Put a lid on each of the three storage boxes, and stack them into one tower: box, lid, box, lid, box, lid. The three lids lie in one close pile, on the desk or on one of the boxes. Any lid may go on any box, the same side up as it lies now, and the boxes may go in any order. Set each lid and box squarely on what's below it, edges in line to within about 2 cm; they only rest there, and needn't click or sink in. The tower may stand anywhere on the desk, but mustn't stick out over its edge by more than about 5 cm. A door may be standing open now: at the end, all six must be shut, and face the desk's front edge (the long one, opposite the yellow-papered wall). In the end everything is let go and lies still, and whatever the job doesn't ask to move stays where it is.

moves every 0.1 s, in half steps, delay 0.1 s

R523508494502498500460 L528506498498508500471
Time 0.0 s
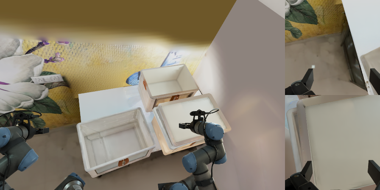C554 R602728357496586551600499509087 L379732338497588547600498509088

R547516489502498502460 L556512493496514501471
R580528481506496501460 L593520487494526501471
R592532478506496501460 L607522485494528501485
R611540471508494501460 L629528482492536503500
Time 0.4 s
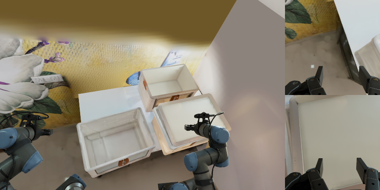C554 R616733354494584553599499511041 L395735336504590544600499494058

R619542469509494503460 L638530478492540503500
R628548466510494502464 L648532475490544504500
R628550464512494500480 L646532473492544501500
R630552462512494500493 L647534471492544503500
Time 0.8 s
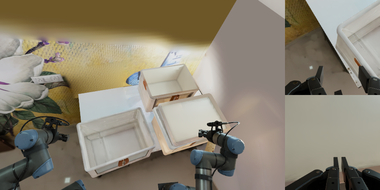C554 R636740349492581558599500515001 L418740332512592538596500471058

R631554459512494500500 L645534469492544503500
R631558459512494502500 L647534467492546503500
R631560457514494502500 L644534465492546503500
R627564458517494503500 L642534464494546503500
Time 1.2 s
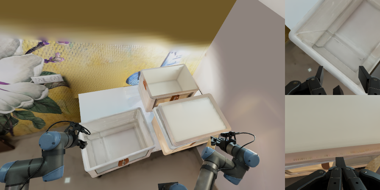C554 R662752340488575565598499519000 L448746326521594528582500442058

R625564458517494503500 L642534464495546505500
R615568462517494503500 L642536464495544505500
R610568465517492503500 L644536463495544505500
R591574474517492503500 L640534464495542505500
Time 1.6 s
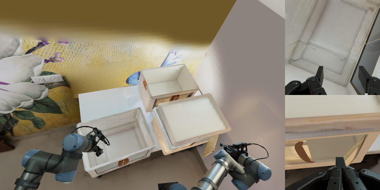C554 R683764333484568572597499523000 L473753319525595519563499422058

R578576480517490503500 L636532465497542505500
R550578494515492504500 L622530467497536507500
R531576501515490506500 L613526470499534506500
R506570513511492504500 L593522475499528504500
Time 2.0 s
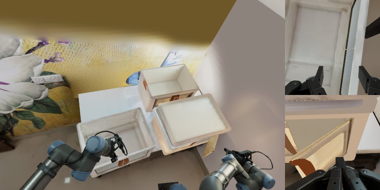C554 R691776332478561576596500528000 L493758313524596512545499411058

R497566517511492504500 L584520479500524502500
R494540513505496503500 L547512489500514502500
R497518507 L521504495500506502500
hold
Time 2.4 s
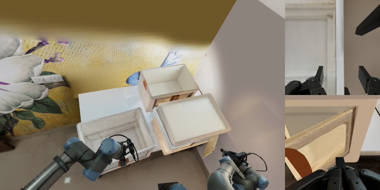C554 R691785334474557578595501531000 L503760311524597509535500406058

hold
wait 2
R478498503 L500522500
R459498506 L502544500
R434500516 L502558498
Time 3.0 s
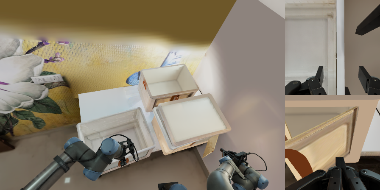C554 R687784335474557578595501531000 L503763311524597509536500407058

R425500524502500498500 L500552498
R420500535 L500540498
R423498540 L500532500
R431500551 L500518500
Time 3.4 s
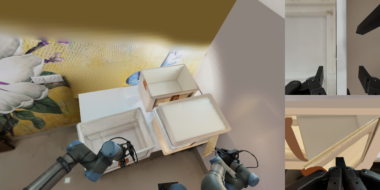C554 R674784340475557578595499531000 L503771311524597509536500407058

R436500557 L500510498
R450502558 L500504500500500500486
R460500555 L500504500500500500486
R474502542 L500502500500500500460
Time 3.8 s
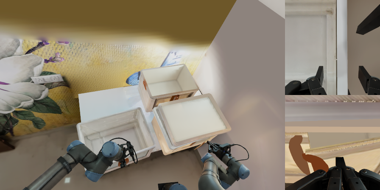C554 R665784350475557578595499531000 L503772311524597509536500407046

R481502531 L500502498500500500460
R492504513 L500500500500500500460
R495502507 L500500500500500500471
R500504500 L500498500500500500486
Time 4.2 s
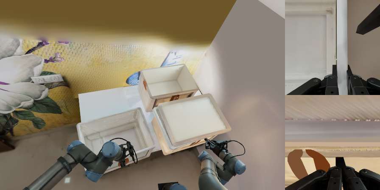C554 R662784354475557578595499531000 L503772311524597509536500407011

L500498500500500498489
L500498500500500498489
L500498500500500498489
hold
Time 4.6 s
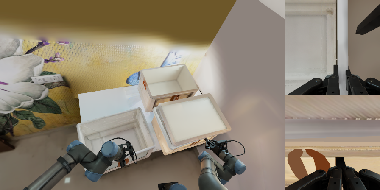C554 R662784354475557578595499531001 L503772311525597509536499407011

hold
R508492472500500500540 L499492496
R516482447500500500540 L499484494500502500490
R529450429498500500540 L492486475500508500490
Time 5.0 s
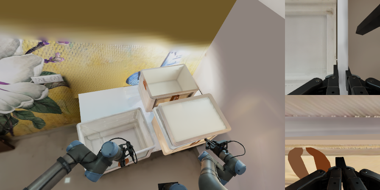C554 R663783350475557578595499531014 L503771310525597509536499407011

R536428432498502498540 L488492459500514500490
R543388453495506497532 L488500459500514500490
R542370473495508497520 L492500473500510500490
R541356514491506495507 L496504490
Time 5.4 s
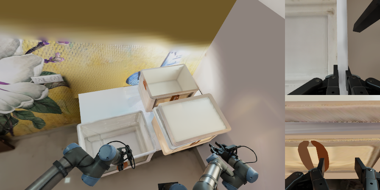C554 R670766341477560577596499528058 L501770305525597507529500404011

R538362539491504495500 L499506494
R529388584487502496500 L500506500500500500540
R522414612488500498500 L500504500500500500540
R508450640488496500500 L500502500500500500540
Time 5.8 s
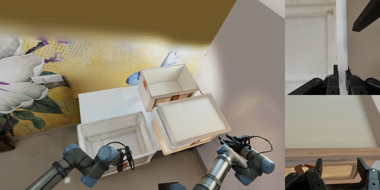C554 R676745353480565573596499527058 L501771304526596507528500404021

R503466647490494500500 L498502498498500500537
R494484653490494502500 L498472498498500500525
R492488653490496500500 L498444498498500500513
R487496652492498499500 L501408508502488500500
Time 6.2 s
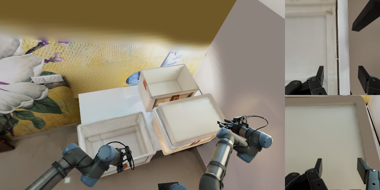C554 R676740384478570568595501530058 L501765304525596507528499404058

R487498652492498499500 L502402512504478497500
R483502652494498499500 L499422522505460495500
R483504652494498499500 L498450529505450493500
R479508651494498499500 L497474535507442493500
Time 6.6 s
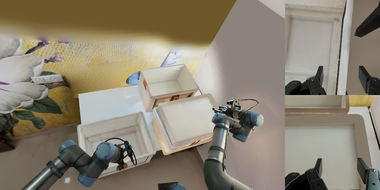C554 R673740411478573565595501531058 L500752308525595516551501414058

R481510653494498499500 L498476537507442495500
R477518651494500499500 L498478537509442495500
R477522651494500499500 L496480537507440495500
R474528648 L494480537509440493500
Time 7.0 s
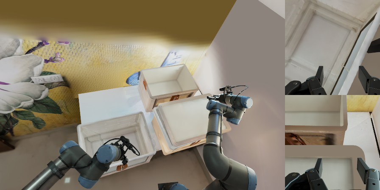C554 R670743435478575562595502531058 L500749314521594528576502435058

R474530648496500499500 L494480539509440493500
R472536646495502497500 L492482540511442494500
R471538648 L494484539512442496500
R470542642 L492486538512442496500
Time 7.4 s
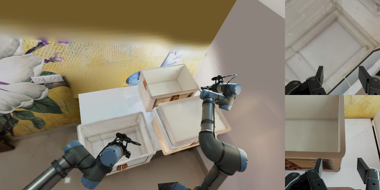C554 R665748461479577561595501531058 L498746321512591540594502467058

R469544638498502498500 L492486538512442496500
R471542626 L490488540514442496500
R474540615498504498500 L488490538514442498500
R478536594 L488492538516442500500
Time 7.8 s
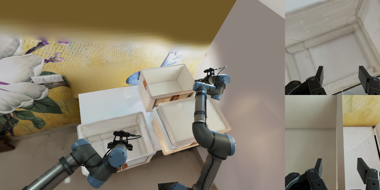C554 R660756485481578560595500530058 L497743328498587549600501503058

R478532582500504498500 L488490538514442500500
R487520547 L494494525510464500500
R493510519 L498498512504484499500
hold
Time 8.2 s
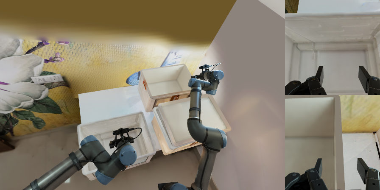C554 R658760495482578560596500528058 L495742333485584553596500528058

hold
R500494500
R500494500
R500496500
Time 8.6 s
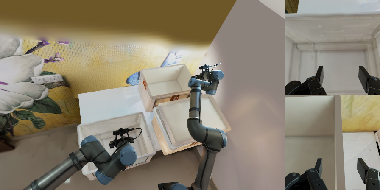C554 R658760495483578560596500528058 L495742333485584552596500528058

hold
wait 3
R498526502
R499552504
R499566504
